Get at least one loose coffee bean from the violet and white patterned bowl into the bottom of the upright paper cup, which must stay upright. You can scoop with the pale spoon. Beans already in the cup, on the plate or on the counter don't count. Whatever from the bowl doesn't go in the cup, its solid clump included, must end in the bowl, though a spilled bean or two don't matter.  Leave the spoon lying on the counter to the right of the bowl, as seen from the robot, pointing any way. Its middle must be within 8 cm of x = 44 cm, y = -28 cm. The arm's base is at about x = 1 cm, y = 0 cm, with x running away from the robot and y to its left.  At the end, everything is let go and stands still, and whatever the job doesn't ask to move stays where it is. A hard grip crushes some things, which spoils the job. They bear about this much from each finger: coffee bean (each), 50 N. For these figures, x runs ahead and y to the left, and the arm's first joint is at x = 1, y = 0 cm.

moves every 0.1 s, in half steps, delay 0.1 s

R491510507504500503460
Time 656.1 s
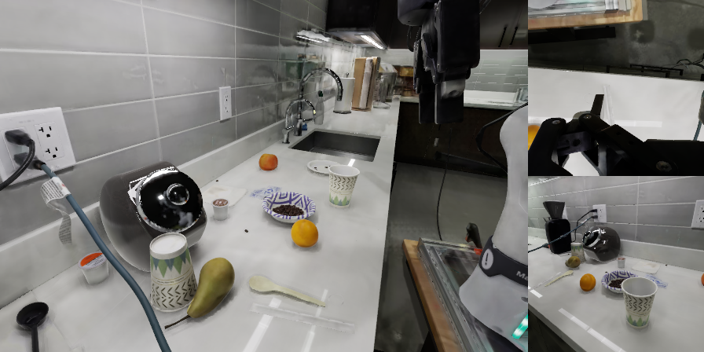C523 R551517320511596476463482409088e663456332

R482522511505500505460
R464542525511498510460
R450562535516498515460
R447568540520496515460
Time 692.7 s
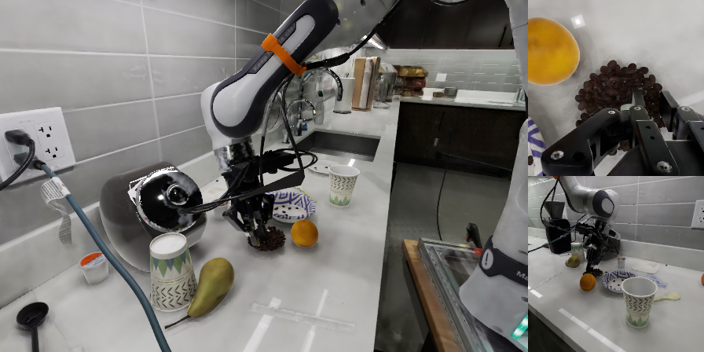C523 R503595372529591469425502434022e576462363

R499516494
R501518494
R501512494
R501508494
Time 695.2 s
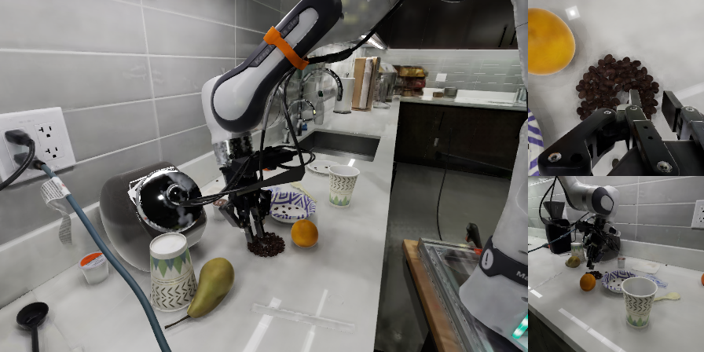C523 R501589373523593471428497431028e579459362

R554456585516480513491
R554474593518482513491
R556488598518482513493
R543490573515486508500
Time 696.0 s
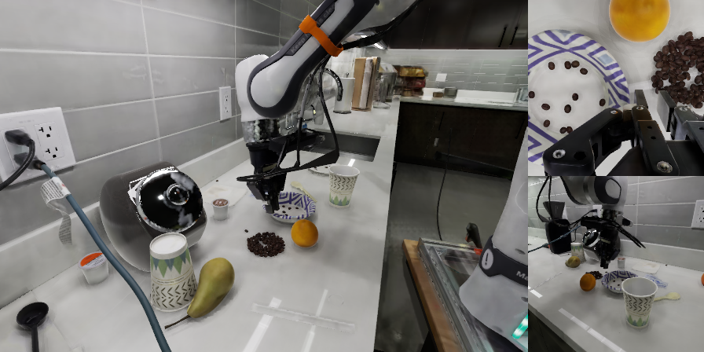C523 R512586395514598485439497421019e590453361

R538490569513486508500
R531492559513488508500
R528494557513488506500
R527494551511490506500
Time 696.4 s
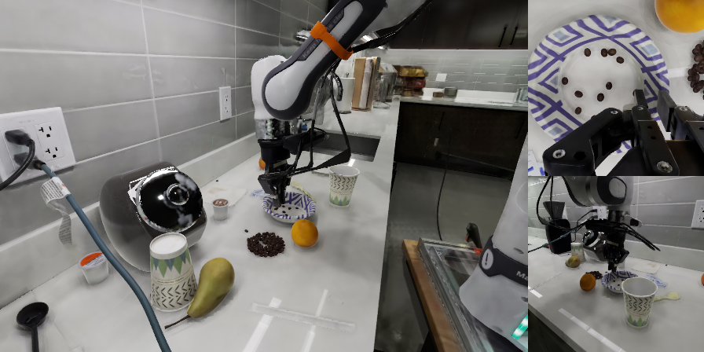C523 R516587404510599489443497418019e593452361

R523492546510490503500
R519490537510492503500
R515488533508492503500
R514488530508494503500
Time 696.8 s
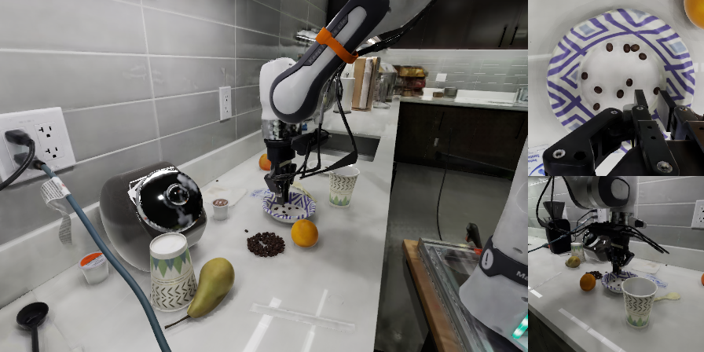C523 R519588408508599492446497416019e594452362

R514488530508494501500
R515490533508494501500
R515490533508494501500
R512490528508494501500
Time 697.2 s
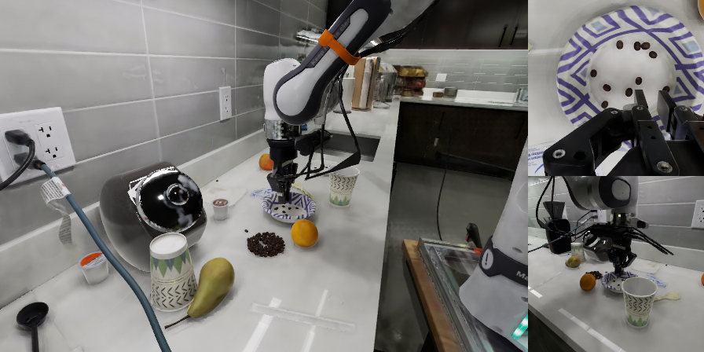C523 R520589410506600493447498415019e594452362

R511488522506496501500
R507486517506496499500
R506484515506496499500
R506484515506496499500
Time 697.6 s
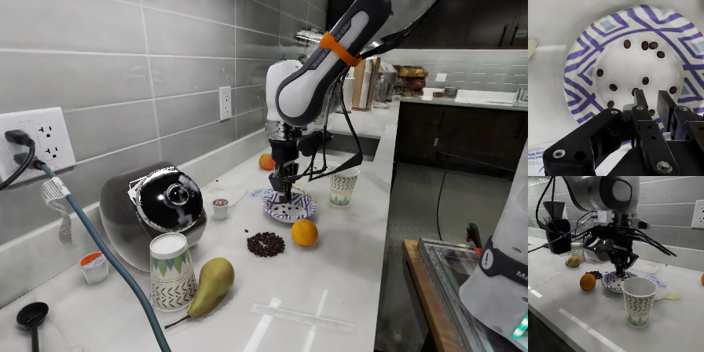C523 R520589411506600494448498415019e595452362

R506484515
R504486511
R505490507
R504496503
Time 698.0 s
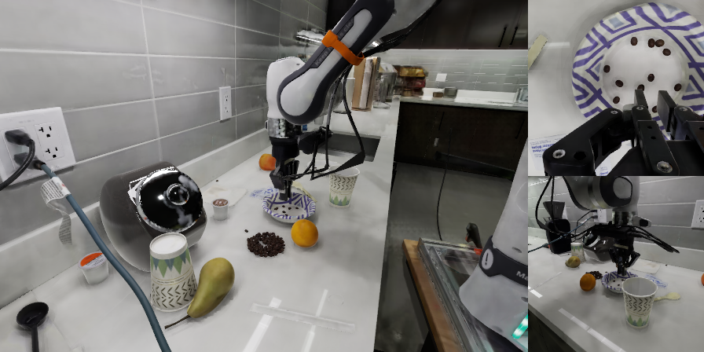C523 R521587413506600497449500414019e596451362

hold
hold
R499502496
R498502498
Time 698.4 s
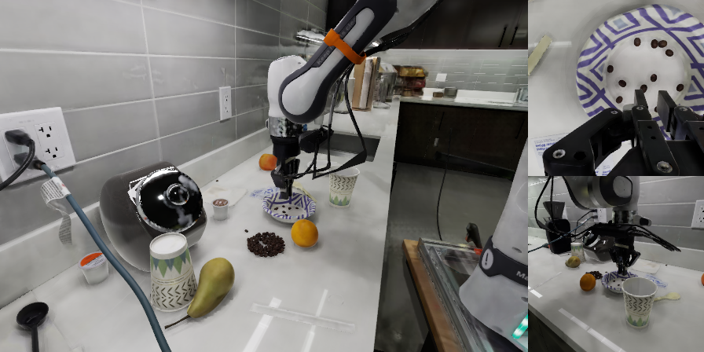C523 R521587413506600497450500414019e596451361

hold
hold
hold
hold
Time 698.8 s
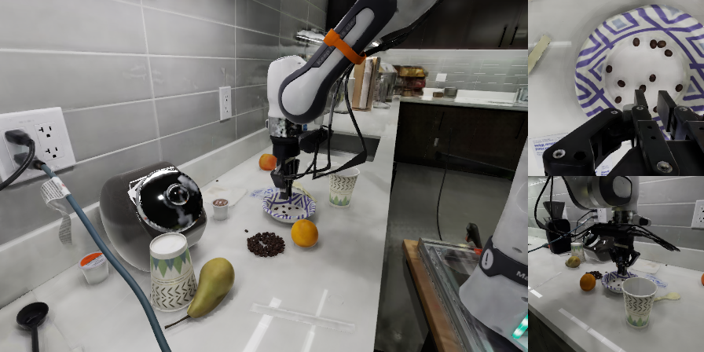C523 R521587413506600497450500413019e596451361

R499512494500512502500
R500522488501524504500
R501536480505536507500
R500548476506544511500
R499554478506538511500
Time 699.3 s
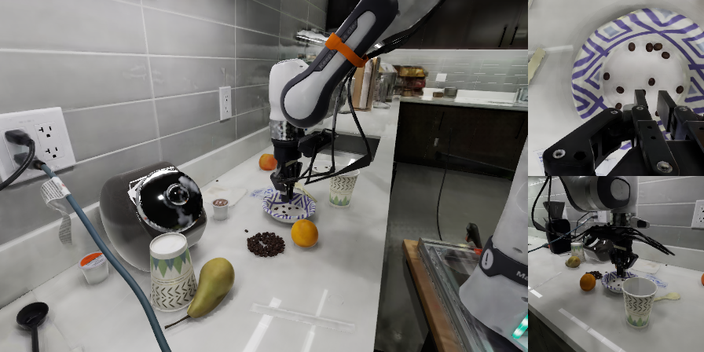C523 R522590411504600498438501421019e596451361

R498554484505530509500
R497540491503518507500
R494532499501512504500
R493526503501506504500
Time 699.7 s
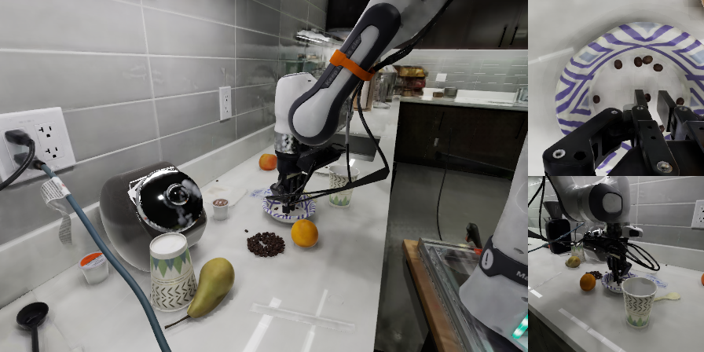C523 R523596409502600499430501429019e594452362

R493524505
R493524503
R493524503
R494524501
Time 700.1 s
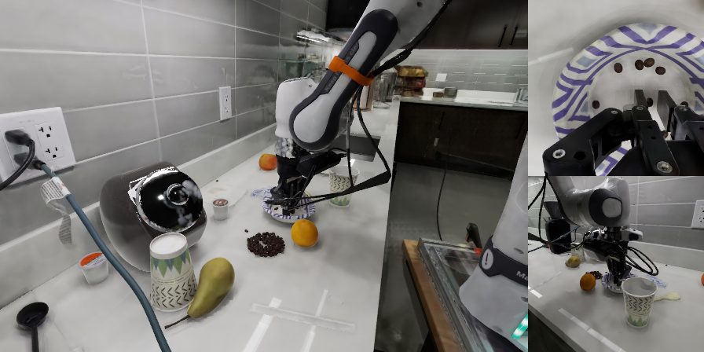C523 R523599409501600500430501429019e593453362

R491518503
R491514503
R491510503
R491510503
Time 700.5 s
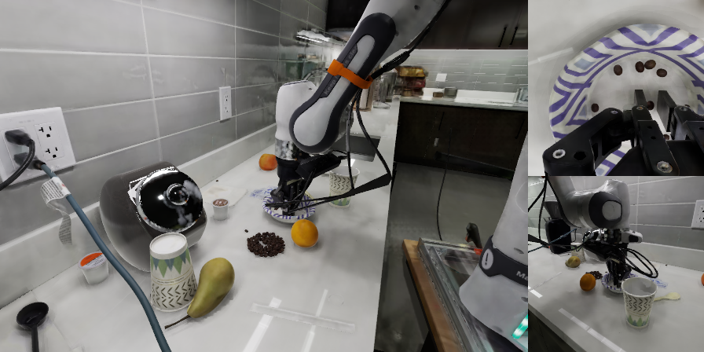C523 R523600409501600500430501429019e592453363

R491512503500502502481
R494512501500502502481
R496510501500502500484
R500510500498502500493
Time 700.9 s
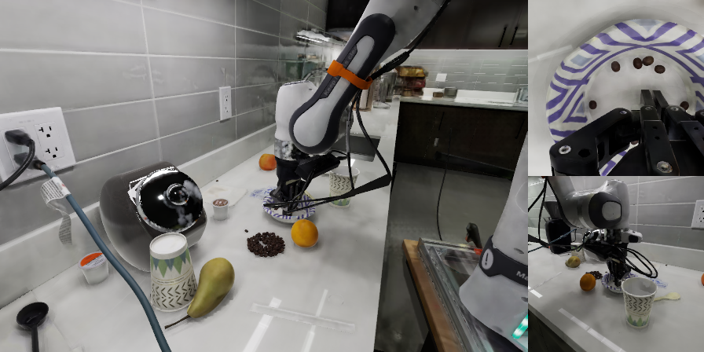C523 R522600409500600500429500429006e592453363

R500510500498502500495
R502510500498502500495
R500510500498502500495
R500510500
R502510500
R502510500
R502510500
R500506502
R500502502
R500498502
R500494502
R500494502
R500494502
R500494502
R500494502
R500494502
R500494502
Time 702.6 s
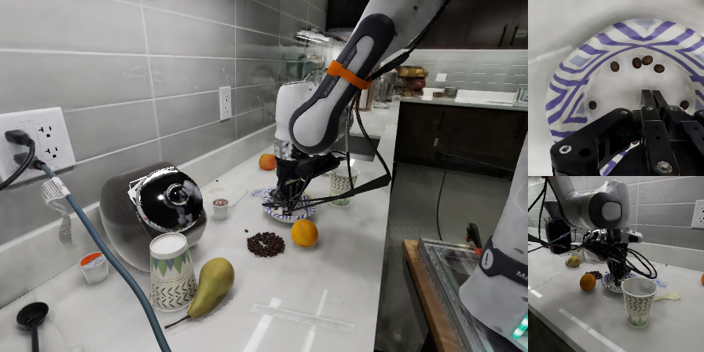C523 R522600409500600500428500431006e592453363

R500494502
R500494502
R498496502
R498496502
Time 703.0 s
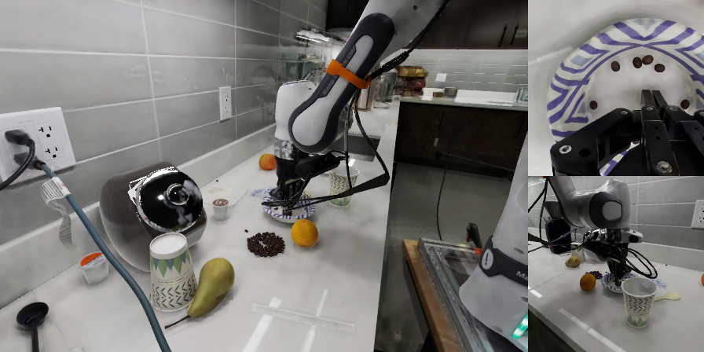C523 R522599409500600500428500431006e592453363

hold
hold
hold
hold
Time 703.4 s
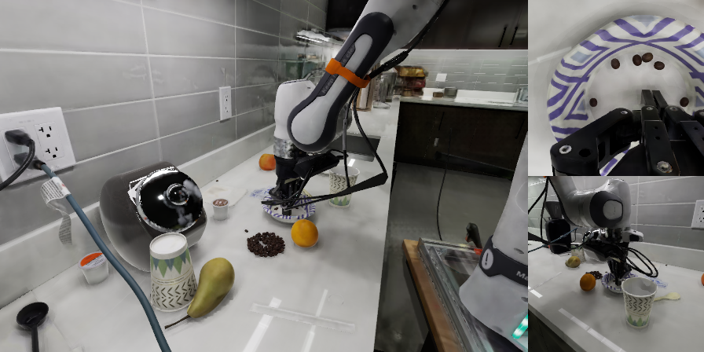C523 R522599409500600500428500430006e592453363

R502482498
R502464498
R506424501
R512390504
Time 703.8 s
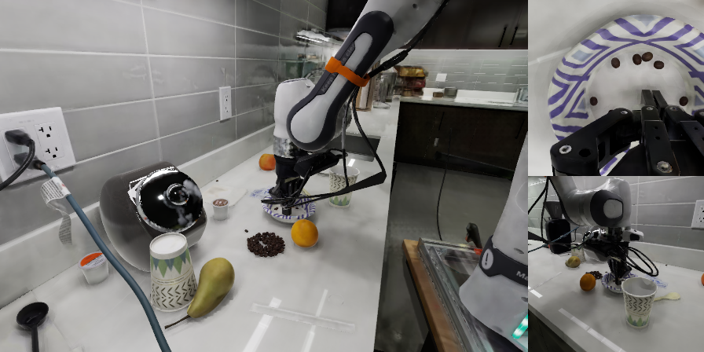C523 R521597410501600499428500430006e594452362

R539366512
R564356520
R596366531502502502495
R622382537
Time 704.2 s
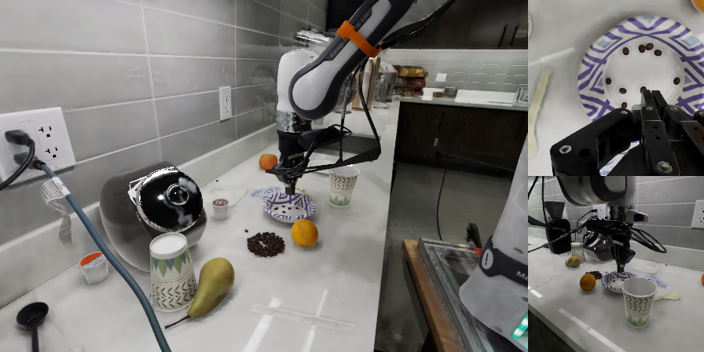C523 R526578414501600499428500430006e605448355

R626416534
R621444529502502502495
R610462523
R583478513
